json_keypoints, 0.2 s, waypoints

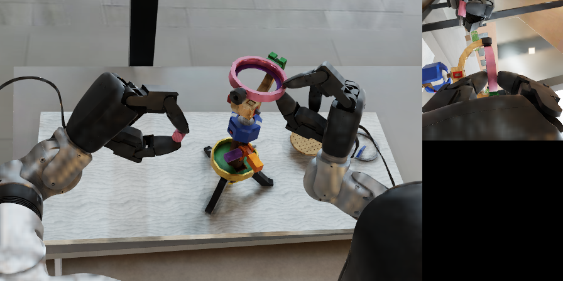R 341 -1 287, 35 92 17, 10 -21 97, 11, tips -18 90 121, -16 109 113, -53 60 56. L 277 134 265, 1 -92 -39, 34 -36 87, 11, tips 1 73 125, 0 91 128, 42 40 58. Camera -135 202 780, 61 -16 -78, -8 -99 14
{"right": {"points": [299.1, -112.2, 267.2, 339.4, 1.8, 272.0, 342.6, -4.8, 302.2], "thumb": [-18.1, 90.1, 121.2], "index": [-16.2, 108.9, 113.3], "middle": [-53.4, 59.9, 56.5]}, "left": {"points": [275.8, 244.8, 311.5, 282.1, 128.5, 278.7, 271.5, 139.8, 251.4], "thumb": [0.8, 73.0, 125.4], "index": [-0.1, 91.0, 128.2], "middle": [42.3, 40.4, 58.4]}}

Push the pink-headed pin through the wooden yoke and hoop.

{"right": {"points": [299.0, -112.1, 267.4, 340.1, 0.7, 277.3, 342.1, -3.5, 296.8], "thumb": [-18.1, 90.4, 121.1], "index": [-16.3, 109.4, 113.4], "middle": [-53.3, 59.9, 56.4]}, "left": {"points": [273.3, 249.7, 298.4, 276.0, 130.2, 284.1, 268.0, 133.9, 266.1], "index": [0.0, 91.1, 128.3]}}
